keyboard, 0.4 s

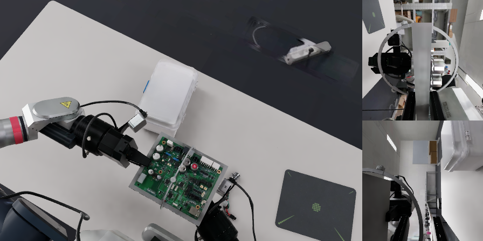R 5 864 139, -57 -1 82, -1 100 1, 29. L -89 769 170, 88 1 -47, 1 -100 -1, 15. Camera 1102, 0 94 35, 100 0 0

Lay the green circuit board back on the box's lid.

R> d14 r1 s11 q1 L> x15
